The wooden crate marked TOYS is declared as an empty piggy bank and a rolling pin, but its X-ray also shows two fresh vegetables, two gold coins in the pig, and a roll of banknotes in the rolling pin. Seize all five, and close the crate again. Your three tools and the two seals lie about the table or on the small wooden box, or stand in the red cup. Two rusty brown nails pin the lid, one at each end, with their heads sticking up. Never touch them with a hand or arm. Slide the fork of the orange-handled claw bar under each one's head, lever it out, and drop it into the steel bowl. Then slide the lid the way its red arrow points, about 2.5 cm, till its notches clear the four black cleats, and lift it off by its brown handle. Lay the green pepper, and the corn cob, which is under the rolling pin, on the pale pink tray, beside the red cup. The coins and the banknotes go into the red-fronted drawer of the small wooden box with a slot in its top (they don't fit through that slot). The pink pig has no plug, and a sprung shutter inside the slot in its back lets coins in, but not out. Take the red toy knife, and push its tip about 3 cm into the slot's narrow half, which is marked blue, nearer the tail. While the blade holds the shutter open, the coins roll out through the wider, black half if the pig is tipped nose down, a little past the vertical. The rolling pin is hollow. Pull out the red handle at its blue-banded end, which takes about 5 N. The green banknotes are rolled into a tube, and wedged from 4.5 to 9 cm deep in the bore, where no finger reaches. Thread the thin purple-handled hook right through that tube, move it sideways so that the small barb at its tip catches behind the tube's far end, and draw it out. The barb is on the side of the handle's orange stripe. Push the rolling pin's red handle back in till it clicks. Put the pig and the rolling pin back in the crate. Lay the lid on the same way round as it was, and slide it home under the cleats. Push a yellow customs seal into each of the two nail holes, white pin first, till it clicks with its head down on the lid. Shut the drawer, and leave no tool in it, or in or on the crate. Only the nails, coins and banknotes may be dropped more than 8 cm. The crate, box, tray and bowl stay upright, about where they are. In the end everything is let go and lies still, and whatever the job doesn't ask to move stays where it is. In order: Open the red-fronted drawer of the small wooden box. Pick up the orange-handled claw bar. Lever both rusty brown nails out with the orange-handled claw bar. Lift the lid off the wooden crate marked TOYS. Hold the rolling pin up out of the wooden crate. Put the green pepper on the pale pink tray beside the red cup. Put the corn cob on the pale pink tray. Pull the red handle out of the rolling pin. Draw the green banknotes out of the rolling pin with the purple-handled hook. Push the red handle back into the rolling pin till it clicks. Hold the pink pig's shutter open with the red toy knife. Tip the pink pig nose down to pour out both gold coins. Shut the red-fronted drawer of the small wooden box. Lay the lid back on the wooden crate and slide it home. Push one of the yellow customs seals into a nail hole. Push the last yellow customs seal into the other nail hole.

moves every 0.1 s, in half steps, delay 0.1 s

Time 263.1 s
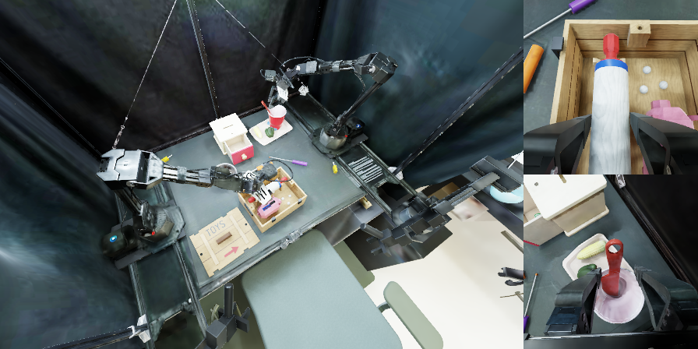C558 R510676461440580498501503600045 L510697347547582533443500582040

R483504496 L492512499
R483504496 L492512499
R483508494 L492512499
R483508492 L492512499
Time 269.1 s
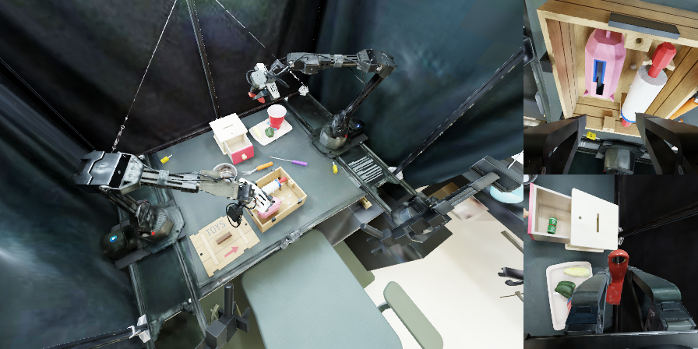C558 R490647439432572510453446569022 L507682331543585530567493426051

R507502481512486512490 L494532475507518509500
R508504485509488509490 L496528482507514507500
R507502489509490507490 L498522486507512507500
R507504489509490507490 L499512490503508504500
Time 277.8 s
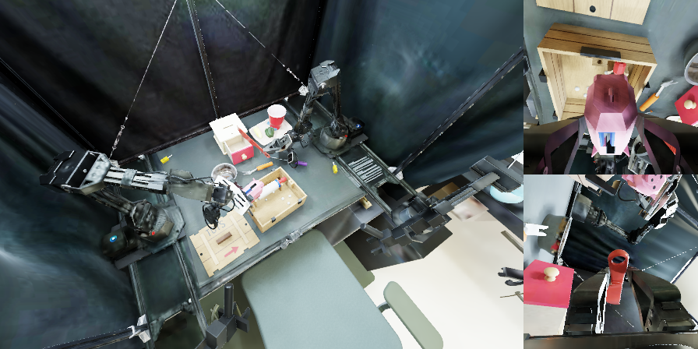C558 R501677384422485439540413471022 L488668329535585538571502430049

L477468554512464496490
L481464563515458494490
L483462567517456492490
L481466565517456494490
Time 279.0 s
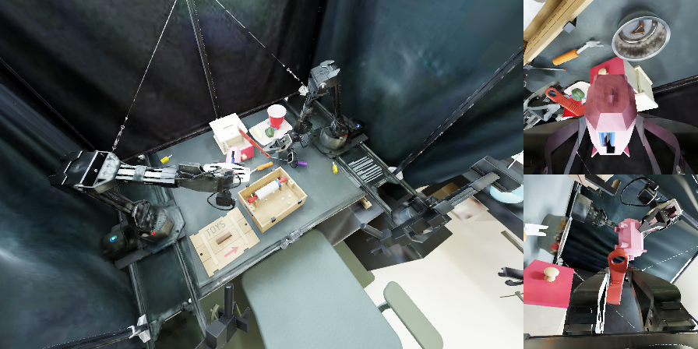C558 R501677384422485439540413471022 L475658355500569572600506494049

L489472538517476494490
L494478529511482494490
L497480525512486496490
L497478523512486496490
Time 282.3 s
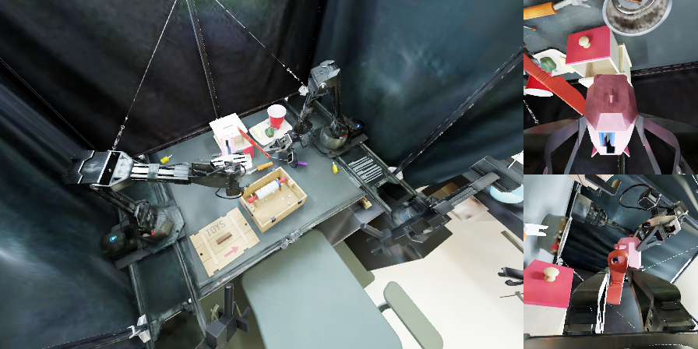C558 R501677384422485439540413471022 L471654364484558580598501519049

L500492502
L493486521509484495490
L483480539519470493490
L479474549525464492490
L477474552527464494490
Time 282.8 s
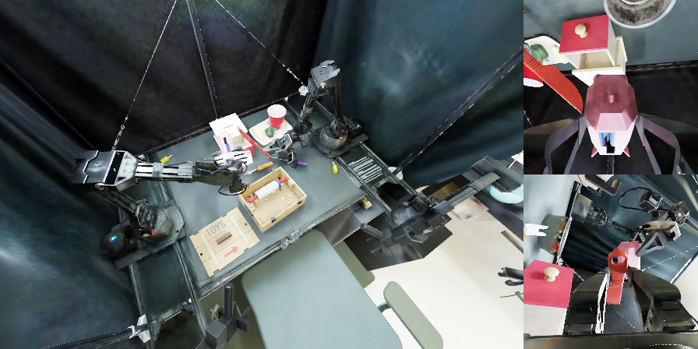C558 R501677384422485439540413471022 L470653368476553581595497530049

L479474549529464494490
L479474549529464494490
L479474549531464494490
L479474549531464494490
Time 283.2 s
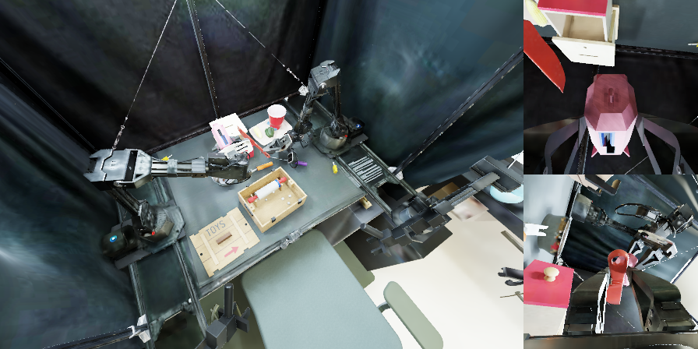C558 R501677384422485439540413471022 L466650377460541582586487549049

L476472548531464494490
L476470548533466493490
L476470548534466495490
L478472545536466495490
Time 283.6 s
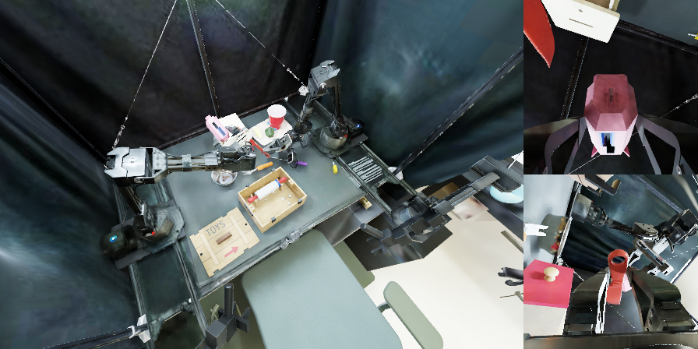C558 R501677384422485439540413471022 L462647385444528578573473563049

L486478530553468460490
L494484513573472427490
L500486502582476410490
L500488500584476407490
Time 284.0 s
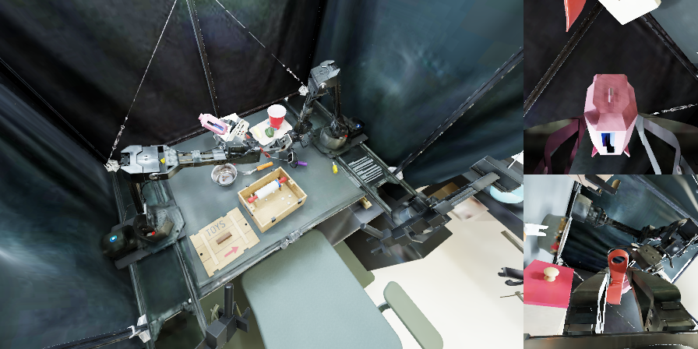C558 R501677384422485439540413471022 L460645391435520573546433559050

L500490500584476407490
L500490502584474405490
L498490502584476405490
L498490502584476407490
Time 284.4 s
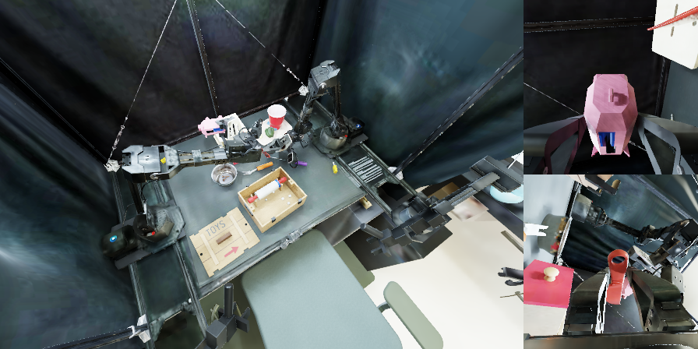C558 R501677384422485439540413471022 L461645391435521573486402515050

L498488502584474405490
L496486503584474405490
L496484503586476405490
L496484501586476405490
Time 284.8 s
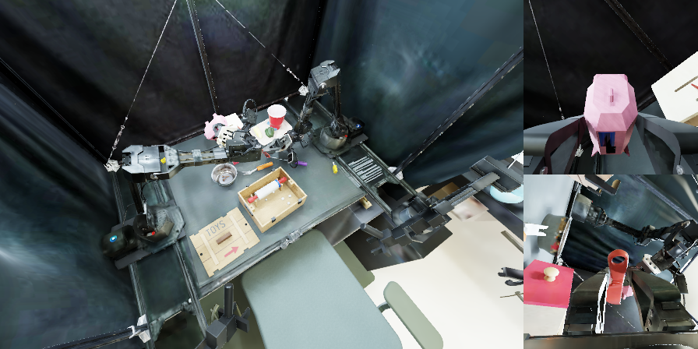C558 R501677384422485439540413471022 L461645391436521574435434462050

L486474516566474440490
L478468531547472473490
L481468555539468489490
L491470568537468493490
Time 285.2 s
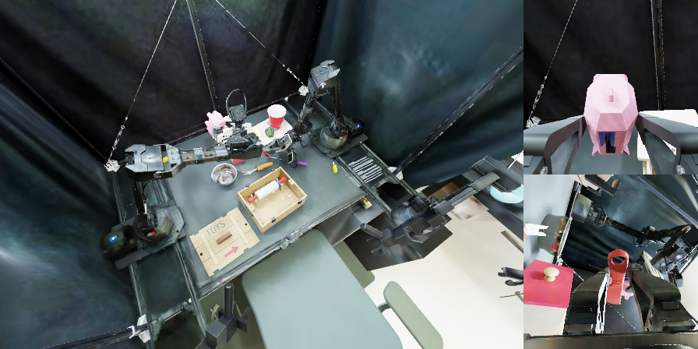C558 R501677384422485439540413471022 L460642394430516570428479433050

L510478573527476494490
L522482574520484495490
L530486567514490496490
L523484549510494497490
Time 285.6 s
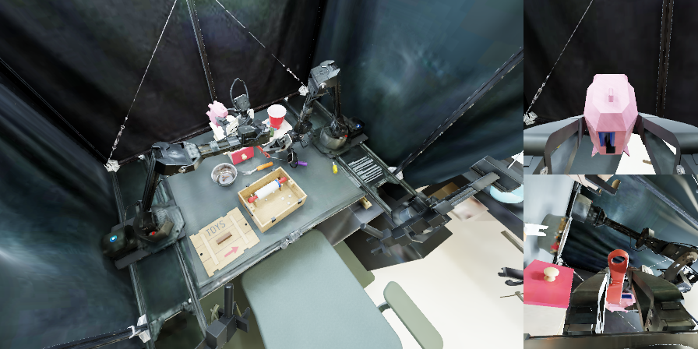C558 R501677384422485439540413471022 L462641407422508562438492422050

L515494534509496495490
L512504527509496495490
L509506523509496495490
L502504514508498497490
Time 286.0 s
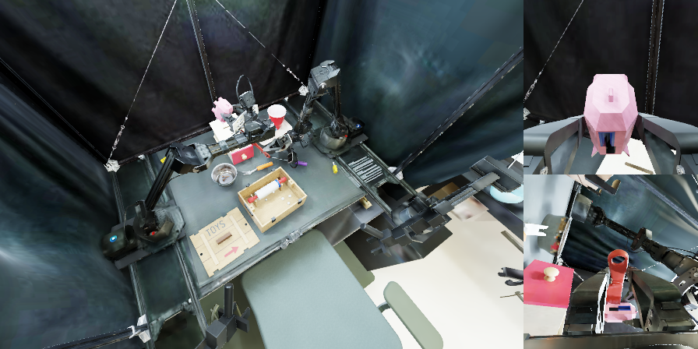C558 R501677384422485439540413471022 L466643414420508560440496420050

L499502504
L496502501
L496506501
L498508498
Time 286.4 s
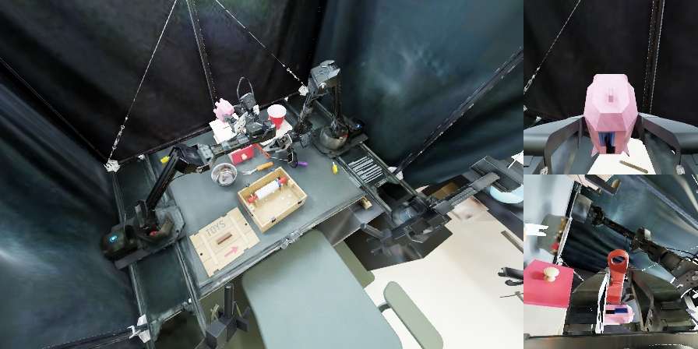C558 R501677384422485439540413471022 L466646415420507559440499420050

L496508499
L496504501
hold
L496496501
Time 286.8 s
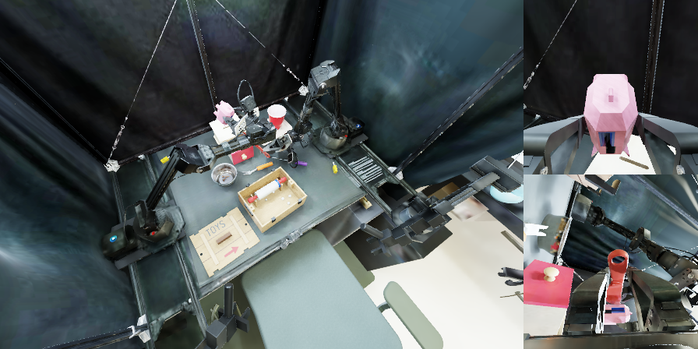C558 R501677384422485439540413471022 L466648415420507559440499420050

L496492499
L496492499
L496490501
L496488501
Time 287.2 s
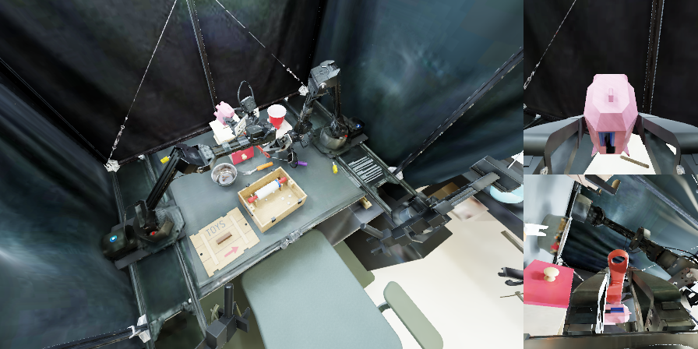C558 R501677384422485439540413471022 L466649415420507559440498420050

L496490501
L496490501
L498488498
L496488501
L496488501
L496488501
L498488498
L496490501
L496490501
L498488498
L496488501
L496488501
L498490498
L498488498
L496488501
L496488501
L496488501
L496488501
L496488501
R495496507498500502490 L498490498
R486492516495500505490 L498490498
R481488521493500507490 L498490498
R479490525493500507490 L498490498
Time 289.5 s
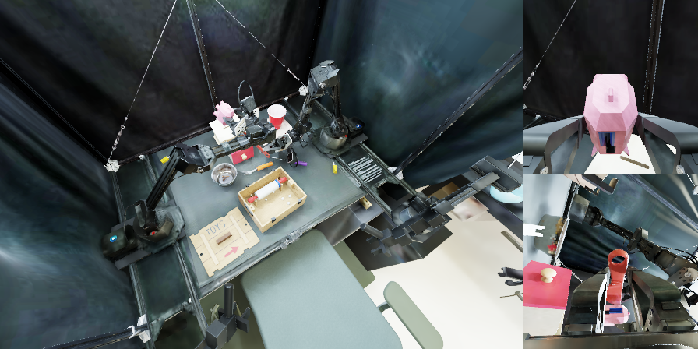C558 R501676384423483438542413473022 L466649415420507559440498420050

R484492516495500505490 L498490498
R486492514 L498492498
R484488512 L498492498
R482488515 L498490500
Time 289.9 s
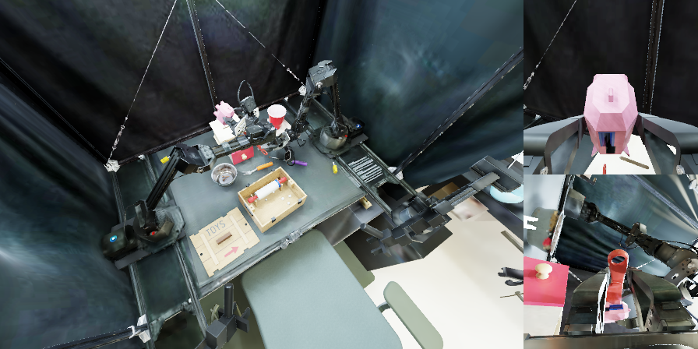C558 R499674387424479438544413475022 L466649415420507559440498420050

R482486517 L498492498
R486488514 L498494498
R491492509 L498492498
R493494507 L498492500
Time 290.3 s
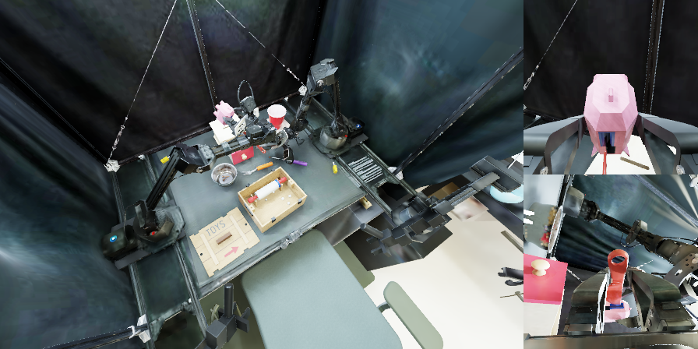C558 R497673388424480438543413475022 L466648415420506559440498420050

R493496507 L498494498
R495494507
R495496507 L498496500
R495494507 L500496500
R495496507
R495496507 L500496500
R495496507
R495496507
R493496507
R495496507
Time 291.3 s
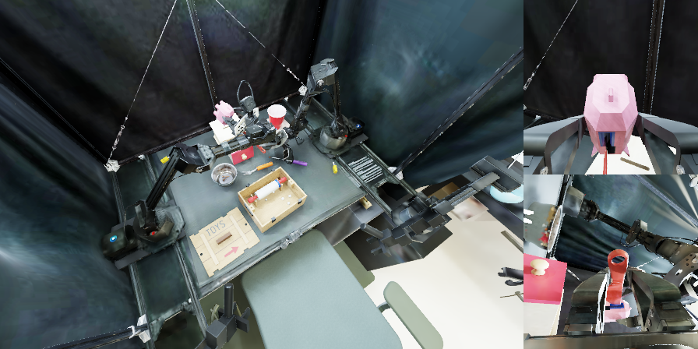C558 R497673388424479438544413475022 L466648415420506559440499420050

R497498505
R496498503
R496498503
hold
R499498504
R499500504
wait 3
R495494505498500500490
R493490505
R491490505
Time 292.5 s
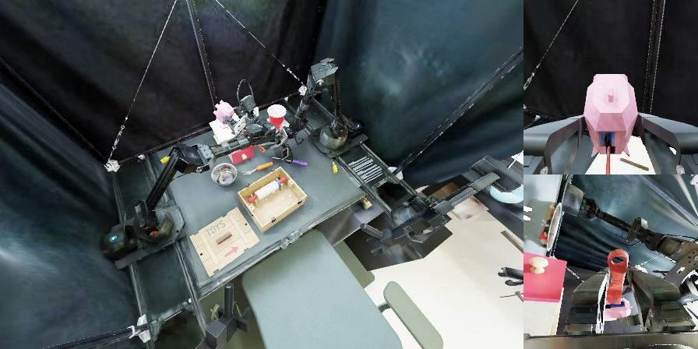C558 R496672389424479439544413476022 L466648415420507559440499420050

R489490506
R489490506
R487490508
R489488508
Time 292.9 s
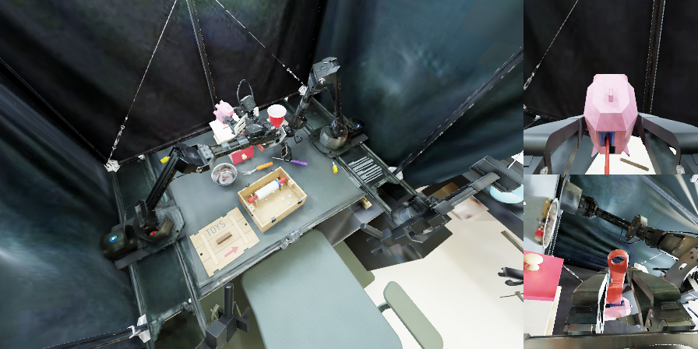C558 R495670390424479438544413476022 L466648415420507559440499420050

R489488508
R493486505
R495484505
R497484505
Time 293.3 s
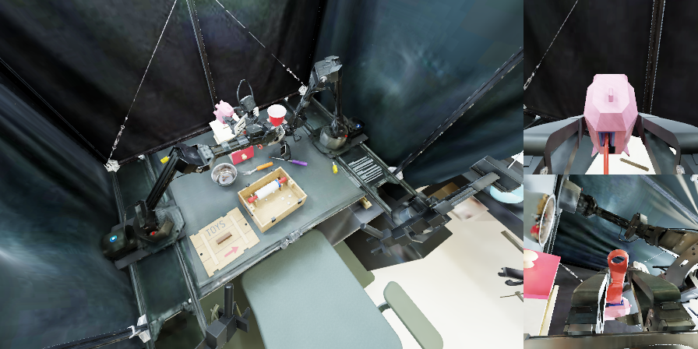C558 R494668390424479438544413476022 L466648415420507559440499420050

R495484505
R491484507
R489486508
R487484508 L502504500
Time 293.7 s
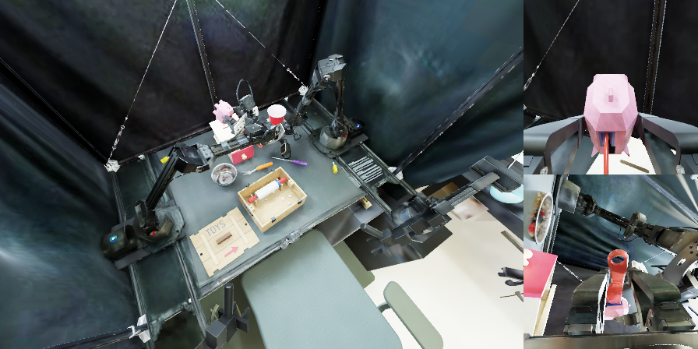C558 R493667391424480438543413477022 L465647415420507559441499419050

R485482510 L504504497
R487482508 L506504497
R500500500500500500490 L506504497
R500500500 L506504497
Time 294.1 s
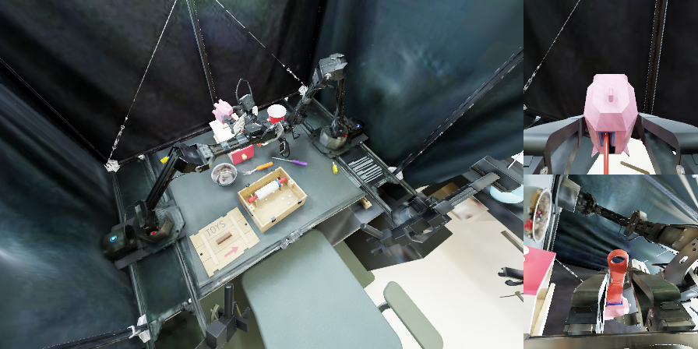C558 R492666392424480438542412477022 L465647416419506559441500419050

L506504497
L506504497
R498494502 L506506497
R495488505501502504490 L506506497
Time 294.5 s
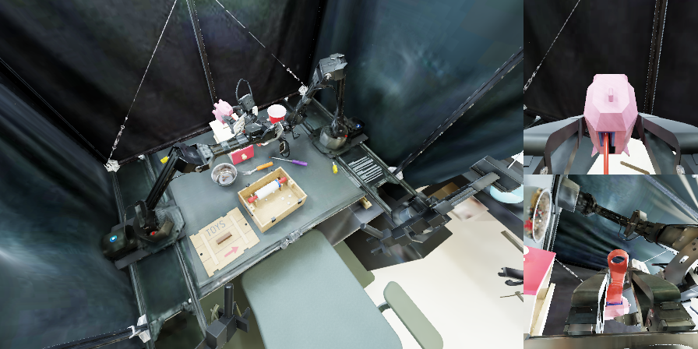C558 R492666392424480438542412477022 L465647416419507559441500419050

R495488505 L506506497
R495486507 L506504497
R493482507 L506506497
R491482509503502504490 L506506497
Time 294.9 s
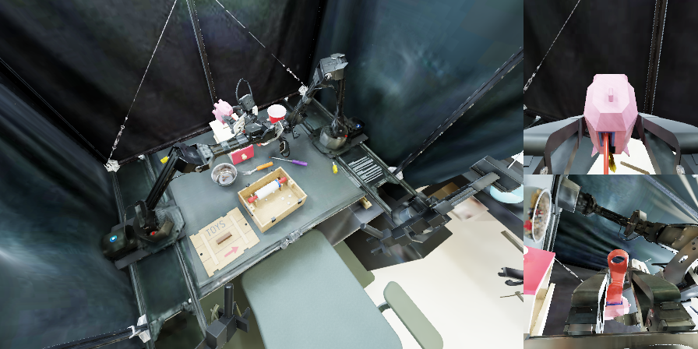C558 R492665392424480438542412477022 L465647416419506559441500419050

R491482509503502506490 L506506497
R489482510503502506490 L506506497
R489480508501502506490 L506506497
R489480508501502506490 L506506497
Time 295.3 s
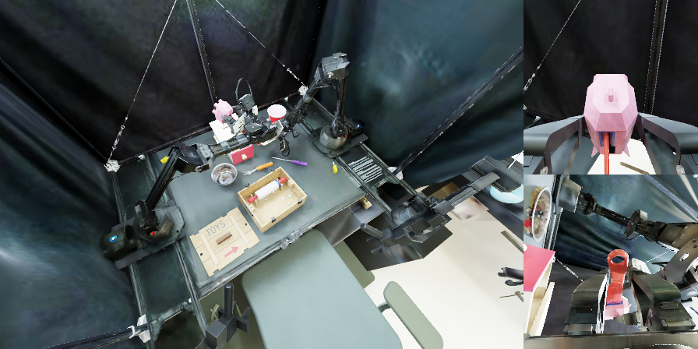C558 R491665393424481438541412476022 L465647416419506559441500419050

R489482508501502506490 L504506497
R489482508501502506490 L502506498
R489482508501502506490 L500504500
R491484507501502506490 L498504500
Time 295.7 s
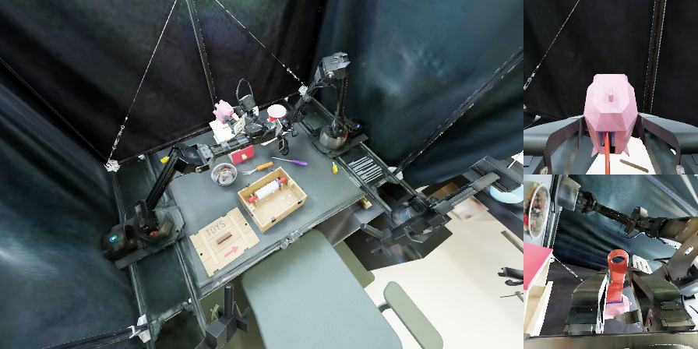C558 R490664393424481438541412476022 L466647415420507559440500420050

R493484505501502506490 L498504502
R493486505501502506490 L500504500
R493484505501502506490 L500504500
R493484505501502506490 L500504500
R493484505501502506490 L500504500
R493486505501502506490
R493486505501502506490
R495486505501502506490
R493484507501502506490 L500504500
R493484507501502506490 L500504500
R493484507501502506490 L500504500
R493486505501502506490
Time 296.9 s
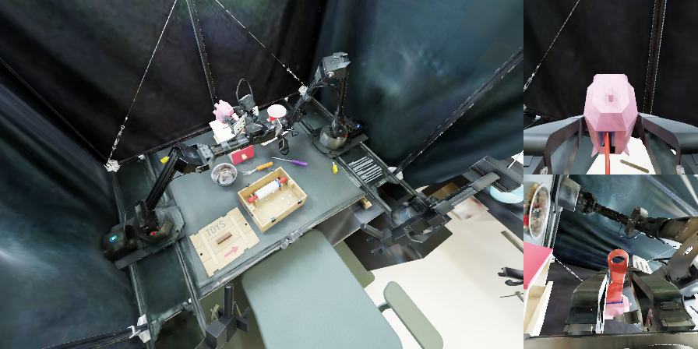C558 R490664393424482437541412476022 L466647415420507559441499420050

R493486505501504506490
R493484505501504506490
R493486505501502506490
R493484507501502506490
R493484505501502506490
R493484505501502508490
R493484505501504506490
R493484505501502508490
R493484507499504508490
R493484505499504506490
R505506495501502504490
R518528483500500500490
R526532480500502500490
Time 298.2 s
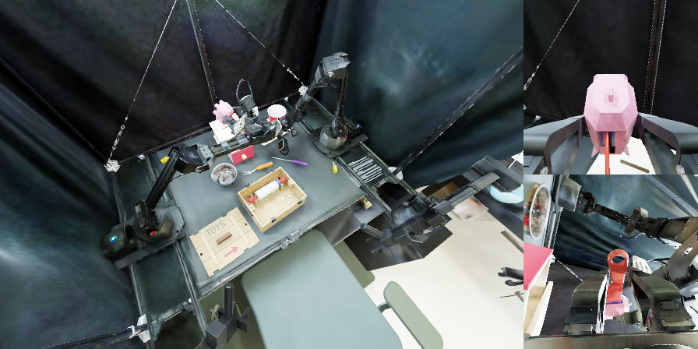C558 R490664393424481437541412476022 L466647415420507560440499420050

R529534478500502500490 L496498503
R533536477 L491496507
R537538477 L489496508
R537536475 L489496508
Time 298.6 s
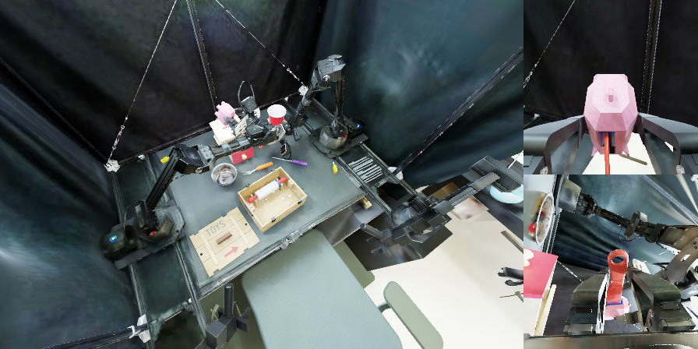C558 R494668390424479439543413476022 L467648414421508561439499421050

R537536473500500498490 L489494508
R527528480 L488466504
R518518487 L486438502502498498490
R511514494 L477432479498500500490
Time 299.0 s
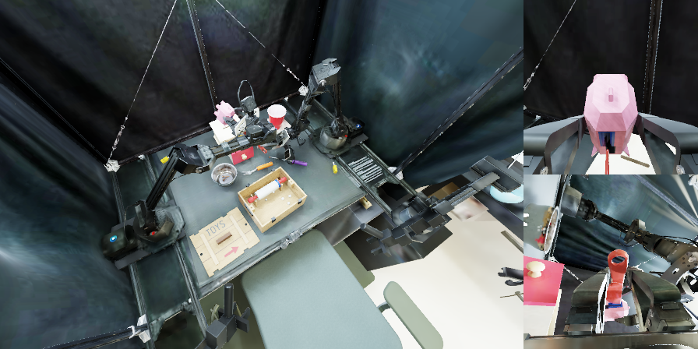C558 R498671387424478439544413476022 L467647414420507560439497420050

R509514495 L466436458496504503490
R509512493 L461456437492508503490
R509512493 L463474426492510503490
R509512495 L463484422492510501490
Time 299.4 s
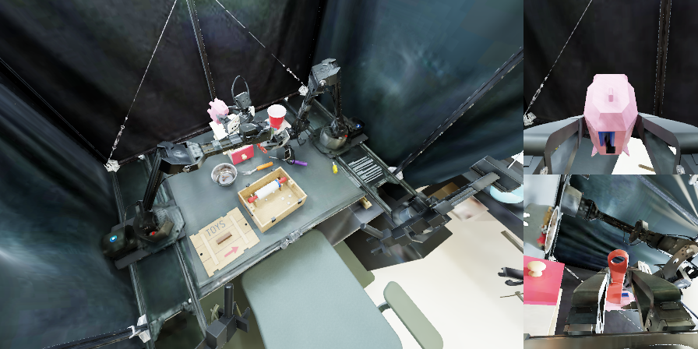C558 R498672387423478439543413476022 L461640407422508562438491422050

R509512493 L476492431484518502490
R509512495 L491500435474524502490
R509512495 L506504445470528502490
R509512495 L515506451468530502490
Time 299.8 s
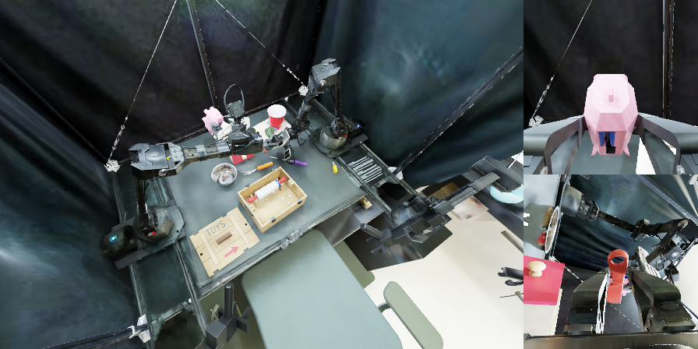C558 R498672387423478439543413476022 L458640395429515569430481431049

R509512493 L510502472448528536490
R509512493 L505496489431528568490
R509512493 L498496500423526587490
R509512493 L499494504422526590490
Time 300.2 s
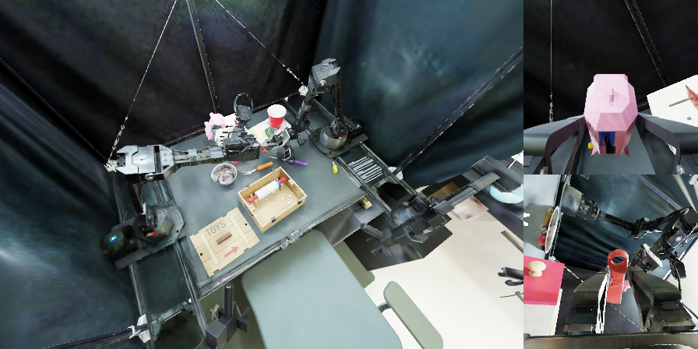C558 R499672387423478439543413476022 L461642389437523574432439460049

R509512493 L499496504422526590490
R509512495 L499498504424526589490
R509512493 L501498504424526589490
R509512493 L501500504424526591490
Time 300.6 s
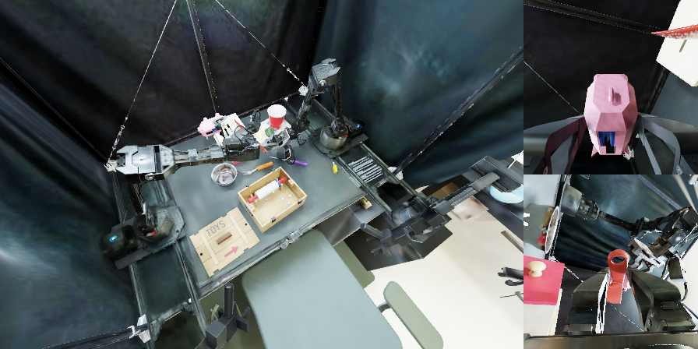C558 R499672387423478439543413476022 L460642389436523574480403513049

R509512493 L501500504424526591490
R509512493 L501500504424526591490
R509512493 L502500502424526591490
R509512493 L502498502424526591490
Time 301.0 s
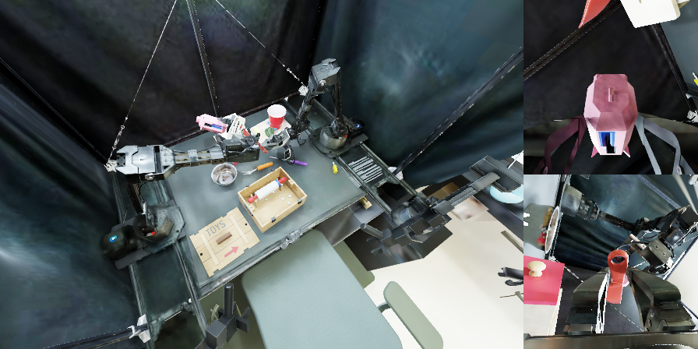C558 R499672387423478439543413476022 L460642389436522573541429558050

R507508493 L510502486444528558490
R505506495 L516506471461530524490
R502504498 L522506458469532506490
L524506456470534502490
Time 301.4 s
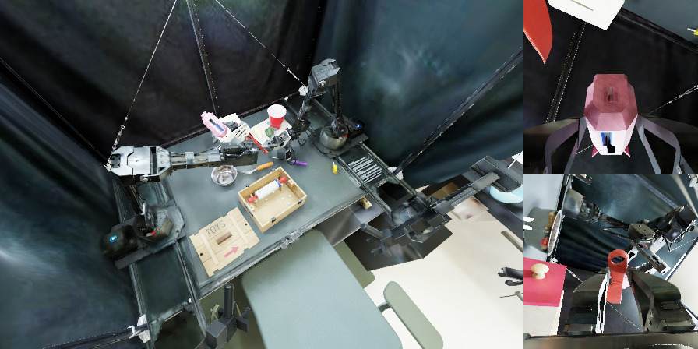C558 R499673386424480439543413476022 L461644386441527576571471565050

R502504500 L521508461474532502490
L518508467478528501490
L516504473482522501490
L510502484490512501490
